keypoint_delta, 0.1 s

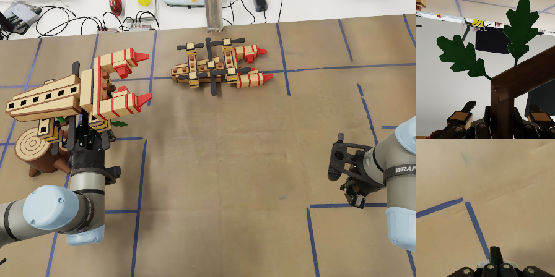R 299 677 161, 0 100 0, 33 0 95, 0. L -354 596 348, -15 0 99, -98 12 -15, 25. Camera 786, -6 91 41, 100 7 0

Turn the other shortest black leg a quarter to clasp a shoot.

R500500500502500504499500496 L491505498526499505477504497
